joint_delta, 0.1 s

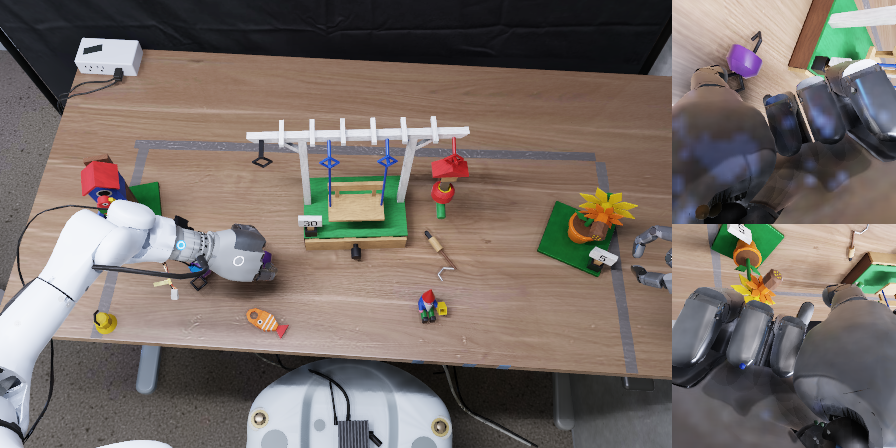R joints -109 -51 59 -115 7 11 41, 398 -423 279, 12 51 -85, -95 30 4, 17, tips -44 -153 232, -40 -174 232, -20 -146 137, 1 -146 132, 19 -154 122. L joints 38 65 29 -108 119 -51 43, 448 211 73, 50 -2 -87, -4 -100 0, 51, tips -40 140 235, -38 201 236, -8 146 136, 12 148 130, 31 153 121. Camera 26 25 1133, 43 2 -90, 5 -100 0

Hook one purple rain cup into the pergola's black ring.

R500500500500500500500502t500500500i500500500 L490486514508514504504503t500501500i500500500m500500500r500500500
